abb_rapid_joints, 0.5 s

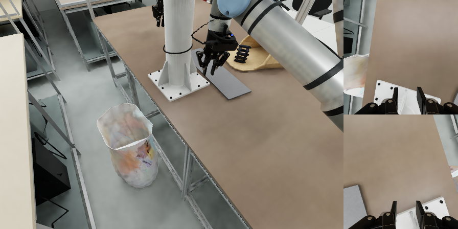R joints -22 -84 149 -113 79 -141, -22 -232 195, -12 -2 -99, -92 37 10, 33. L joints 10 -96 -151 -70 -94 162, 7 232 231, -25 0 -97, 95 17 -25, 33. Camera -474 -682 634, 34 57 -75, 85 -52 -2
T_ROB_R: MoveAbsJ [-21.7,-83.9,148.9,-113.0,78.5,-141.1], vmax, fine, tool0;
T_ROB_R: g_MoveTo 33.1;
T_ROB_L: MoveAbsJ [9.8,-96.1,-151.0,-70.0,-94.1,162.4], vmax, fine, tool0;
T_ROB_L: g_MoveTo 32.6;

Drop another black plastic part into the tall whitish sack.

T_ROB_R: g_MoveTo 32.9;
T_ROB_L: MoveAbsJ [-4.6,-115.2,-126.8,-73.6,-99.1,163.7], vmax, fine, tool0;
